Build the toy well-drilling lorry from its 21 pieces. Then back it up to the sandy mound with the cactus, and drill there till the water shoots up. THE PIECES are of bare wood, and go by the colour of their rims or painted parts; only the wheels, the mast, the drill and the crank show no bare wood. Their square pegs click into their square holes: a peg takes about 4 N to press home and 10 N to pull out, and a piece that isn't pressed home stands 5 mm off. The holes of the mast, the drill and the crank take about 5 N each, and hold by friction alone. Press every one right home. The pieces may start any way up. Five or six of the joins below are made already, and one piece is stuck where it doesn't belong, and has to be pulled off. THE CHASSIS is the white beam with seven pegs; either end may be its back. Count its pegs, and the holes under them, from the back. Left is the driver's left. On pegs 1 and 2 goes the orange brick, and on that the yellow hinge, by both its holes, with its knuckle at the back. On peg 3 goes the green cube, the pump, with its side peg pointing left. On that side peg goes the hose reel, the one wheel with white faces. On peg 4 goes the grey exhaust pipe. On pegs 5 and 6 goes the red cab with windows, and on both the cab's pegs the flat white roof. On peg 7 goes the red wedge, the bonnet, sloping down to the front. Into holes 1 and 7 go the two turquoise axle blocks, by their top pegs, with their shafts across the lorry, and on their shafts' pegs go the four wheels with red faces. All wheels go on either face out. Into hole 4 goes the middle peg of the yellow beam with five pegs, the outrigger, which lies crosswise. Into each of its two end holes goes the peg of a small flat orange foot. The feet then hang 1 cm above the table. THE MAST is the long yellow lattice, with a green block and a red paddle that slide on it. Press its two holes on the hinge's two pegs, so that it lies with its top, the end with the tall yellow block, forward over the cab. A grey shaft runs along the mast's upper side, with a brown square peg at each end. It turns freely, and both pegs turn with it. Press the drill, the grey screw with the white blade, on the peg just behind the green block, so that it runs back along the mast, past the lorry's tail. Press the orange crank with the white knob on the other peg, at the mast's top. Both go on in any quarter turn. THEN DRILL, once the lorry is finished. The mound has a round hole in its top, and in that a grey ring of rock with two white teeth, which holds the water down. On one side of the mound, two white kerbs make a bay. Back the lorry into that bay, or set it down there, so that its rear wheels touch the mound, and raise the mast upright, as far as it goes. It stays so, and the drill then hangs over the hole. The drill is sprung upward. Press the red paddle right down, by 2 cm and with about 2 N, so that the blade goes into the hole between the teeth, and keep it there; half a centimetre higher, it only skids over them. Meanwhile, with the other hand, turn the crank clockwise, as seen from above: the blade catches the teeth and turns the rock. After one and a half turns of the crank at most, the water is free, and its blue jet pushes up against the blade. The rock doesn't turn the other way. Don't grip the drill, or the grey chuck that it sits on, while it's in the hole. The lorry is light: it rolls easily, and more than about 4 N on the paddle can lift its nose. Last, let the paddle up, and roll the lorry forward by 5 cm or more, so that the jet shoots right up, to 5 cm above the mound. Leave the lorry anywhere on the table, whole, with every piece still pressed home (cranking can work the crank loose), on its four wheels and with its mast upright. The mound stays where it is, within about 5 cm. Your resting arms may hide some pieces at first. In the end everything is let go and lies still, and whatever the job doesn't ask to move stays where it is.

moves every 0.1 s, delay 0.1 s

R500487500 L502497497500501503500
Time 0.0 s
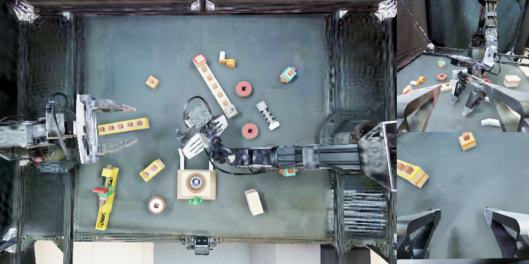C588 R485667263442568545425477438061 L459624259599513510489507599060

R500474500 L504493495500502505500
R499447501 L505484490500504509500
R498426501500500503500 L506477488501506511500
R506415503500499503500 L499472486501507513500
R515414501500497502500 L494469487501506514500
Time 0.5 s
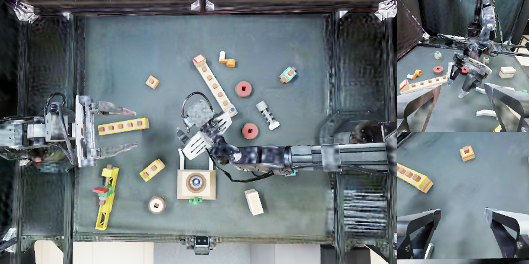C588 R487653264444570545425482436061 L459622256596527505493506600060

R529420501500494501500 L485466488502506515500
R538425500501492500500 L478465489503506515500
R550435499501489499500 L471465491503505514500
R557445498501488498500 L466466493503504514500
R561451493501485499500 L465470495503503512500
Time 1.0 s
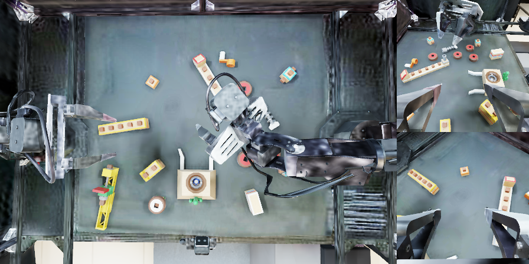C588 R503623264441570540434487426061 L450611251586550498501503600060

R564457491502483499500 L466473497503503510500
R566464486502480500500 L472478499502502507500
R567470483503478500500 L477481500502501505500
R567476479504475502500 L487486500
R566482476504474503500 L495490500
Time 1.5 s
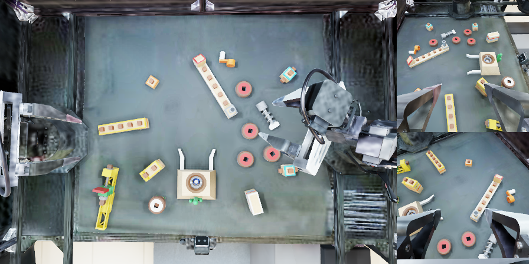C588 R533606259433570524459493409061 L437604250578562497504500600060

R557489475504475504500 L500491501
R549494476504477505500 L502491501
R536498480504482504500 L502492501
R526499483503486504500 L501492501
R512501489501492502500 L502492501
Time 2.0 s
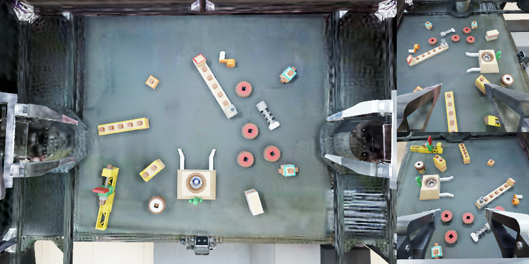C588 R557601250423564505493500400061 L436603250577563497504500600060

R503501493500496501500 L502492501
R497502496 L501492501
R496501497 L502493501
R496501498 L502493500
R495501498 L502493501
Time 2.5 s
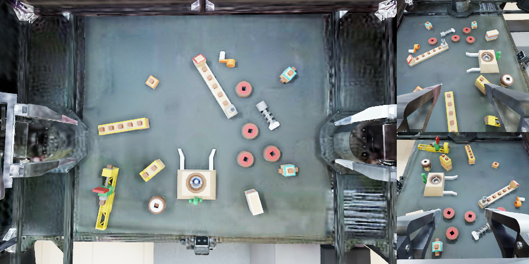C588 R560601248422562502498501400061 L436603249577563497504500600060

R496501498 L502493501
R495501498 L502492501
R495501498 L502492501
R495501498 L502493501
R495500498 L502492501
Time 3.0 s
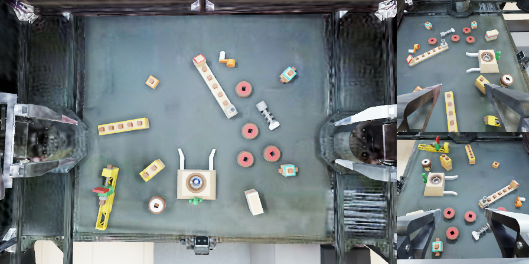C588 R560601248422562502498501400061 L436603249577563497505500600060

R495501498 L502492501
R495500498 L502493501
R495500498 L502492500
R495501498 L502493501
R495501498 L502492501
R495500498 L502493501
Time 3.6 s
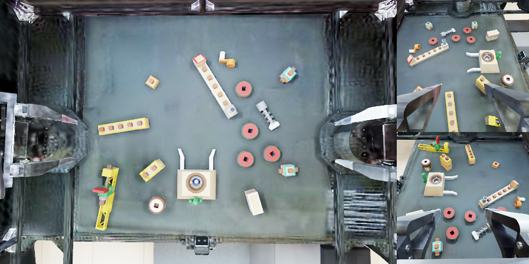C588 R560601248422562502498501400061 L436603250577563497504500600060

R496501498 L502492501
R496500498 L502492501
R495501498 L502492502
R495500498 L502492501
R495501498 L502492501
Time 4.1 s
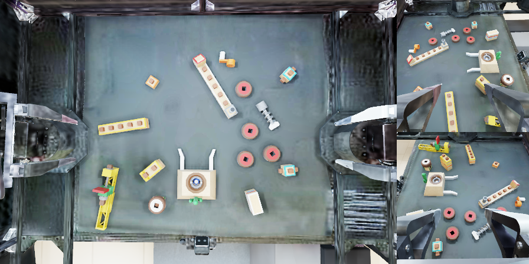C588 R560601248422562502498501400061 L436603250577563497504500600060

R495501498 L502492501
R495501498 L502492501
R495500498 L502493501
R495501498 L502493500
R495501498 L502492501
R495501498 L502495500
R495500498 L501495500
R495500498 L501496500
R495501499 L501496500
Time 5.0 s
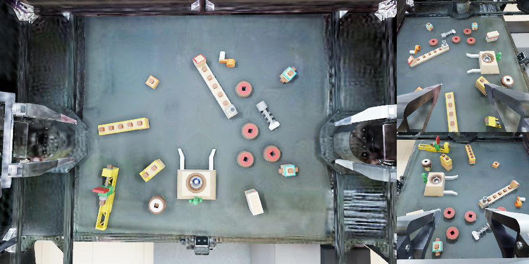C588 R560601248422562502498501400061 L436602250578563497504499600060

R495501498 L501495500
R495501498 L501496500
R495500498 L502495500
R495501498 L501496500
R495501498 L502496500
R495500498 L502496501
R495500498 L501496500
R495500498 L501496500
R495501498 L501496501
R496500498 L502496500
R496500498 L502496501
R496500498 L502496501
R496501498 L501496500
R495500499 L501496501
R496501499 L501496500
R497499499 L501495500
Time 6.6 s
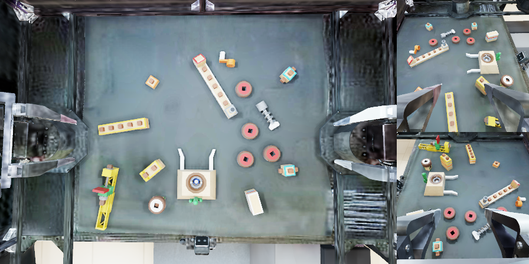C588 R559601248422562502498501400061 L436602250578563497504500600060

R497499499 L502496500
R497499499 L501495500
R497499499 L502496500
R497499499 L501496500
R497500499 L501496500
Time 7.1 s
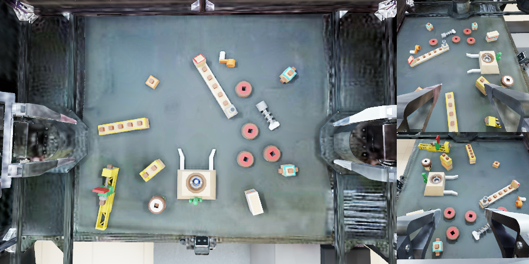C588 R559601248422563502498501400061 L436602250578563497504499600060

R497500499 L501496500
R497499499 L502496500
R497499499 L502495501
R497500499 L501495501
R497499499 L502496500
R498499499 L502496501
R499498500 L502496500
L502496500
L501496500
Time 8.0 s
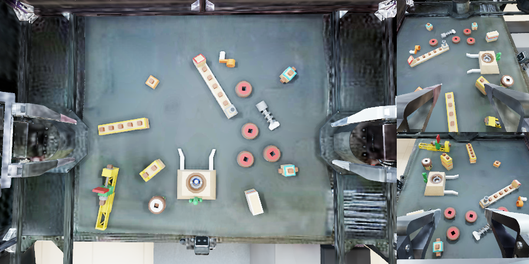C588 R559602248422563502499501400061 L436602250578563497504499600060

R500498500 L502496500
R500498501 L501496500
L501496500
L502495500
L508496500495496502491
L514495500491492505491
L529494502484485510495
L540491504479480512500
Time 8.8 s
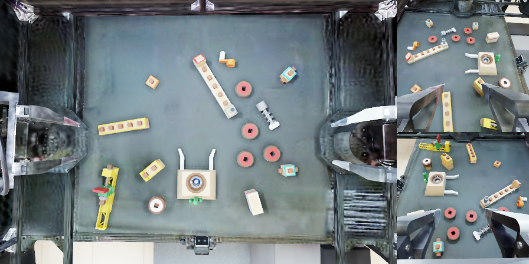C588 R559602248422563501499501400061 L439602249575566497498507600053

L549494507477476514500
L553497509477475514500
L556502510478474514500
L557506512478473514500
L558512514479472513500
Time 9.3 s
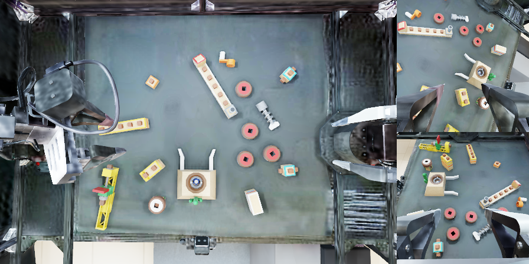C588 R559601248422563502499501400061 L461602251559580497457535583052

L558517517479471513500
L557523519481471513500
L555527521481471513500
L553533523482471513500
L551537525483470513500
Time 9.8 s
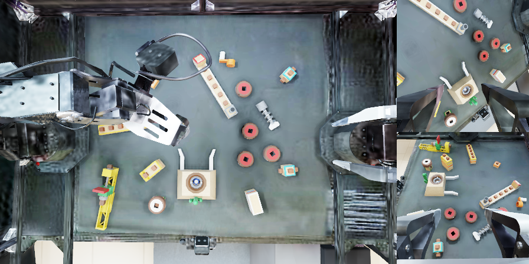C588 R559601248422563502499501400061 L486615258541591493418540541052

L547543526484470513500
L543545526485470513500
L538548526486470513500
L535550527487470513500
L529552527488471512500
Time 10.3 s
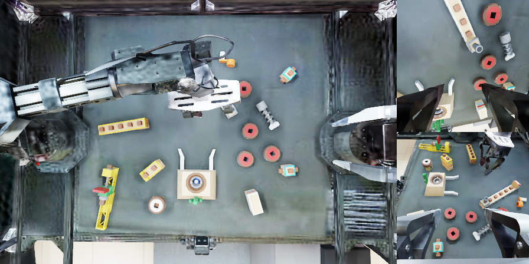C588 R559601248422563502499501400061 L506639268523596485403521490052

L525551526489472512500
L519545524491476510500
L514539520492479509500
L509526512496487504500
L506517505499494500500
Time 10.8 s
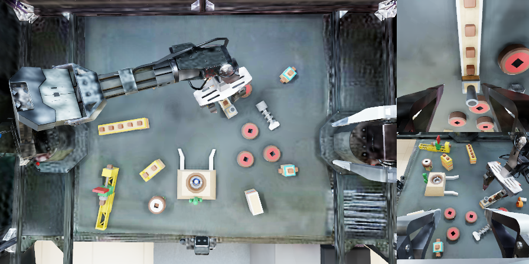C588 R559601248422563502499501400061 L514666276510597477412498452052

L505502503
L503495501
L500491500
L500489500
L500489501
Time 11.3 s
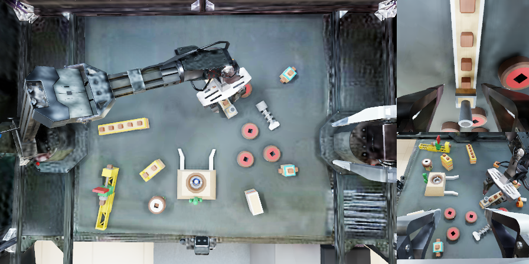C588 R559601248422563502499501400061 L516671277511597477414498450052

L499489501
L500489501
L500489500
L500489500
L499489501
L500488500
L499489501
L499489501
L499493501
L501495499
L501499500
L500502499501501498500
L500497499
L500493499
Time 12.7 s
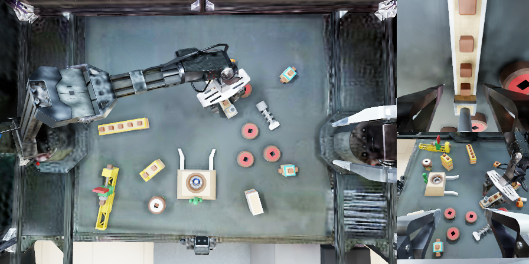C588 R559601248422563502499501400061 L516674278512597477414498449052

L501491499500500499485
L500492498500501499485
L501490498500500499460
L501489500501500499461
L501489500501500499470
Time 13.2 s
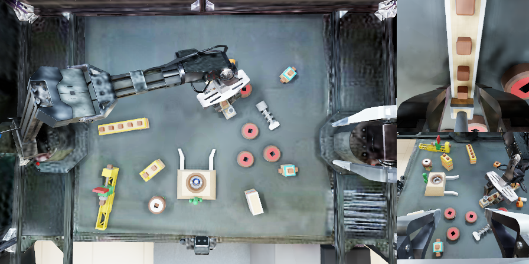C588 R559601248422563502499501400061 L516675277512597477414498449031

L501490499501501499470
L500491499501501499470
L501490499
L500491499
L500490499
L500490499
L501489499
L500490500
L501490500
L500490500
L501489500
L501489500
L501489499
L501490499
L500490500
L501490499
R494505503505497497491 L501489499
R489509507512495495491 L500490500
R480517512520491491494 L500490499
R474521514526486489500 L500490500
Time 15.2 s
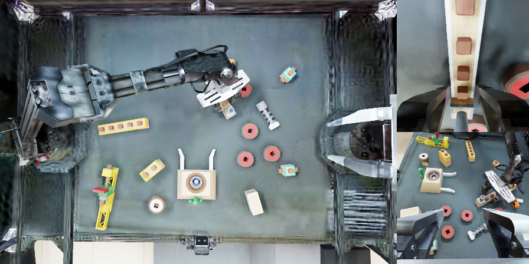C588 R556604249425566504503510401053 L516675277512597477414498449031

R471524515528483486500 L500490499
R471525515529482485500 L500490499
R473526515528481485500 L500490499
R473527513527479485500 L500490499
R475528513526478484500 L500490499
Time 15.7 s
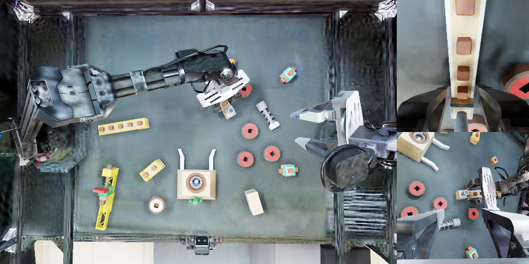C588 R545616256439578516536545418052 L516675277512597477414498449031

R476527513526477484500 L500490499
R477527512524476484500 L500490499
R478528511523476484500 L500490499
R480529509522476483500 L500490500
R480529509522475483500 L500490499
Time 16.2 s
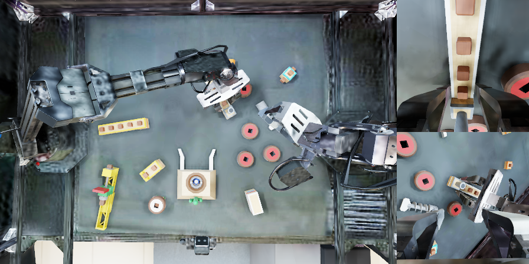C588 R535630262454584527574554459052 L516675277512597477414498449031

R482530508520474482500 L500490499
R483531507519473482500 L501489499
R484531507518473482500 L500489499
R485532506518472482500 L500489500
R487532505516473482500 L501489499
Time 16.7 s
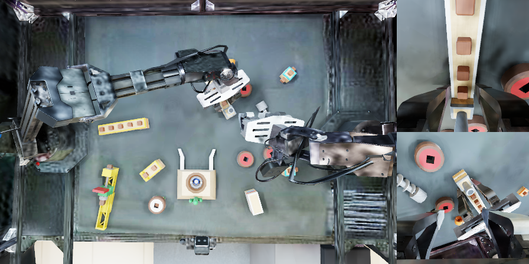C588 R528646266467587537594532508052 L516675277512597477414498449031

R488532505515473482500 L501488499
R490530504513476484500 L501489499
R491527505511478486500 L500490500
R492523506507486491500 L501490499
R492519508504493496500 L500490499
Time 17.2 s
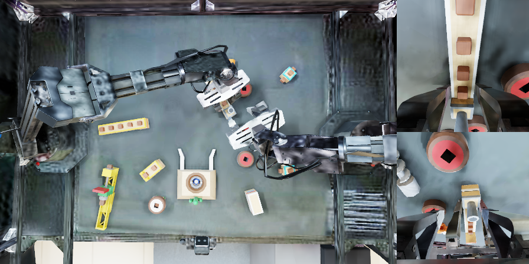C588 R524661269476587543589502546052 L516675277512597477414498449031

R495509506502497499500 L500490499
R498501505 L500489500
R499496502 L500490499
R499495502 L500490499
R499495502 L500490499
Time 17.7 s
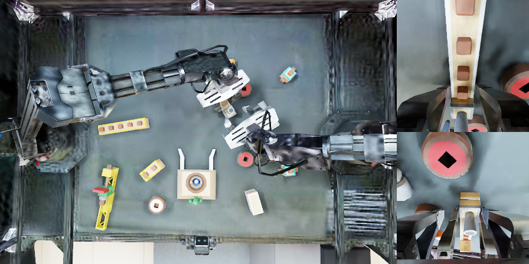C588 R523666270477587543587498550052 L516675277512597477414498449031

R499494502 L500491499
R500495502 L501490499
R500494502 L500491500
R500495502 L501489499
R500494502 L500490500
R501495502 L501490499
R500494502 L500490500
R500495502 L501489500
R500495502 L501490499
R500494502 L501490500
R500494502 L501489499
R500494502 L501490500
R500495502 L501490500
R500495502 L501489500
R500495502 L500491499
R500494502 L501491500
R500495502 L501490499
R500494502 L501490499
R500495502 L500491500
R498498505501501501500 L500491500
R495503508501502502500 L501490500
R493506511501502502500 L500491499
R492507512501502502500 L500490499
R494501508 L501490500
R497498504 L501490500
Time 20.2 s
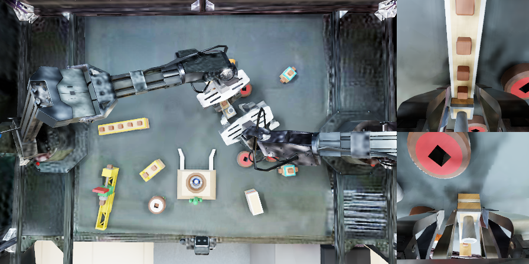C588 R520670273477587544587499549052 L516675277512597477414498449031

R498496502501501501486 L500490499
R498496501501501501486 L501490500
R500496501501501501460 L500491499
R501495502501500501460 L501491499
R503496503501501500470 L500490499
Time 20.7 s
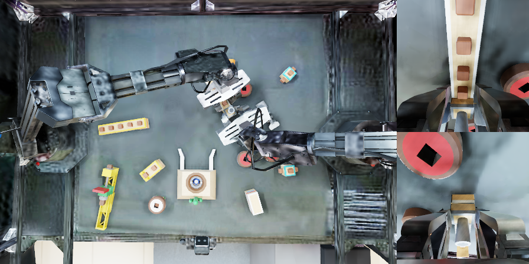C588 R519671272476587544587500549031 L516675277512597477414499449031

R503495504501501500471 L500490499
R504496504501501500471 L500490499
R504496503 L500491499
R504496503 L501491499
R504496503 L500491499
R504496504 L501490499
R504496504 L500491499
R503495503 L501491499
R504496503 L501490499
R504496504 L501490500
R504496504 L500491499
R503495503 L500491499
R504495504 L500491499
R503495503 L501491499
R504496504 L500490499
R504497502 L500492498
R503497503 L500491499
R504497503 L501492498
R504497503 L501492498
R503497502 L500493498
R504497503 L501492498
R503497502 L500493499
R504497503 L500493498
R504497503 L500493498
R504497502 L500493499
R503497502 L501492498
R504497503 L501491498
R504497503 L500493498
R503496503 L501492499
R504497503 L501492498
R504497502 L501492498
R500495502501500501490 L498502501501501501490
R494493502502498502490 L494512504502501503490
R492489503502498503490 L491517506503501505490
R491486503503497503490 L490522507503502506490
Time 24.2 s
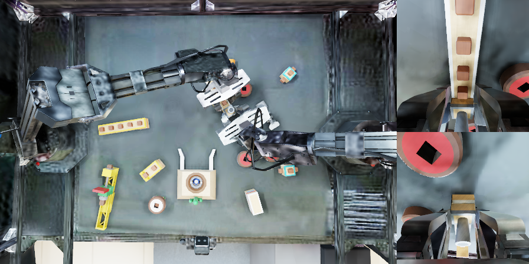C588 R518670273475586544587500549030 L516675278512597478414499450031

R489484504503497504490 L487526507503502507490
R487481504504496505490 L486529509503501507490
R485479504501496506490 L485530508503501508490
R484479503499496506490 L484532508502501508490
R486480500502497508490 L485531506501501508490
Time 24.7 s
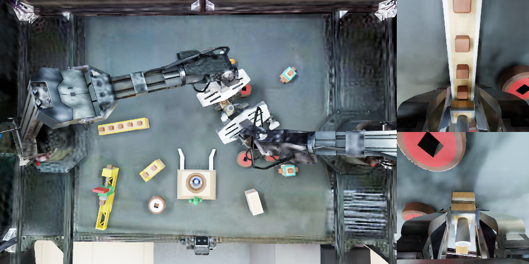C588 R518669274474586545586499551030 L515675279510598482413500451031

R488484498506498510490 L486531505501500507490
R489484500504497504490 L486532504500499507490
R492488502500496496490 L488531502499498506490
R497492499501498497490 L488530502499498506490
R499494497505500503490 L488531502499498507490
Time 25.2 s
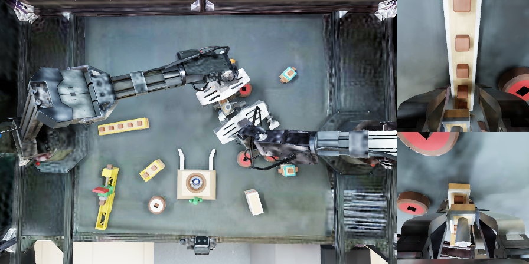C588 R515666275472584547585499553030 L515675280509598483412500453031

R499499496502500503490 L490524500498498505490
R501504497497500501490 L494518498497498503490
R504508497495500499490 L497512496496497502490
R507510496496501498490 L500506494495497500490
R507508497498501498490 L499508495496497501490
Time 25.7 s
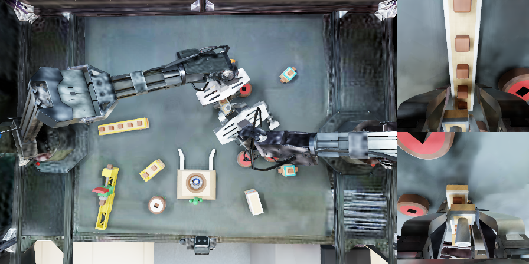C588 R516667274472584546586501551030 L515675280509598482412499452031

R505505498 L498508497497498501490
R503502498 L498509496
R503502498 L498509496498498501490
R503502498 L497509497
R503502498 L498509497
R503502498 L498508497
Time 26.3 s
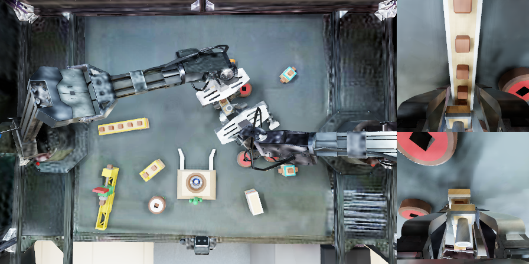C588 R516668274473585546587501550030 L515675280510598481413499451031

R503502498 L497509497
R503502499 L498509497
R503502498 L498509497
R503502498 L498508498
R502501498 L498508497
R503502498 L498509497
R503497498 L498509497
R503493498 L498509497
R502489498 L497509497
R501485499 L497509496
R499483498 L498508497
R497482498 L498508497
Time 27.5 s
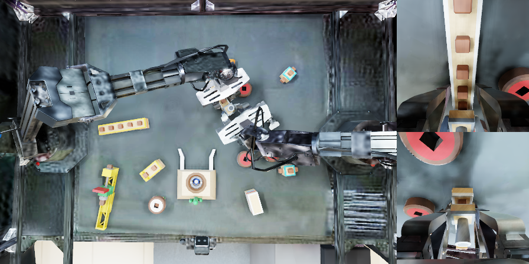C588 R518666273475585546587499550030 L515675280510598481413500451031

R496485499 L497508498
R496489499 L497508498
R497492498 L498508498
R496493498 L497509497
R496493499 L497508497
R496493499 L497508497
R497493499 L498508497
R496493499 L497508498
R496493499 L497509497
R496493498 L497508498
R496493498 L497508498
R497493499 L497508498
R496493498 L497508498
R496493498 L497509498
R496493499 L497508497
R496493499 L497509497
R496493498 L497509497
R496493499 L497508498
R496493499 L497509497
R497493499 L499504499499500501490
R496493498 L500500501500500500490
R495492499 L499500500500500500514
R496493498 L499501500500500500514
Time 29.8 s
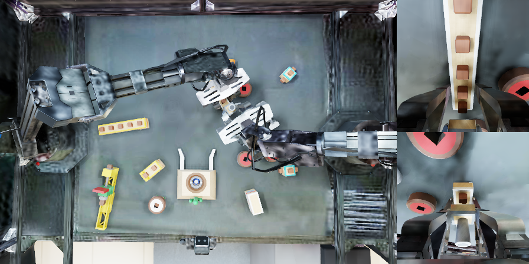C588 R518664273475585546587499549030 L515675280511597480413500451031

R497493499 L499502499500500501512
R497493499
R496493499
R496493499
R496493498
R496493499
R496493499 L500502501
R496493499 L498489504
R496493499 L497475506
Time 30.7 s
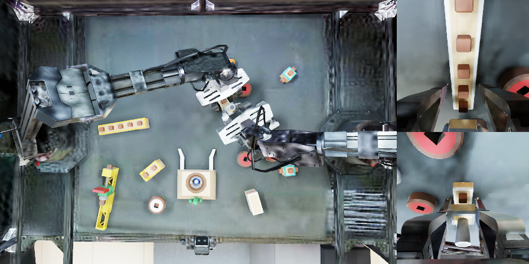C588 R518664273475585546587499549030 L515675279510597480413499451043

R496493498 L501451511502501494500
R496493498 L507429516504502486500
R496493498 L510412520507503479500
R496493499 L507410520508503477500
R496493499 L501413518510504478500
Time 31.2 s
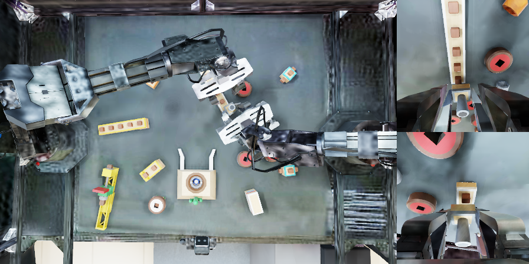C588 R518664273475585546587499549030 L515656282520596483411511456043

R497494498 L498413516510504478500
R493486499501497502490 L495414514511504477500
R490478500502496504490 L491415514511504478500
R473467496505486510490 L486415513512504478500
R458461493508477516490 L483417511512503478500
